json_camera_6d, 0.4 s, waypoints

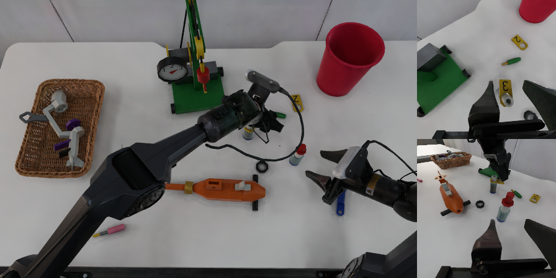R 276 65 835, -65 -28 71, 64 -70 31, 62. L 125 -66 880, 26 -3 97, 86 47 -22, 61. Camera 853, -2 -43 -90
{"right": {"position": [0.276, 0.065, 0.835], "rotation": [-0.411, -0.652, -0.637, 0.639, -0.705, 0.309], "gripper": 0.062}, "left": {"position": [0.125, -0.066, 0.880], "rotation": [0.447, -0.882, -0.149, 0.856, 0.470, -0.215], "gripper": 0.061}}

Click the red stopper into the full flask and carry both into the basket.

{"right": {"position": [0.276, 0.065, 0.835], "rotation": [-0.409, -0.654, -0.637, 0.640, -0.703, 0.311], "gripper": 0.062}, "left": {"position": [0.158, -0.074, 0.856], "rotation": [0.496, -0.718, -0.488, 0.720, 0.654, -0.231], "gripper": 0.062}}
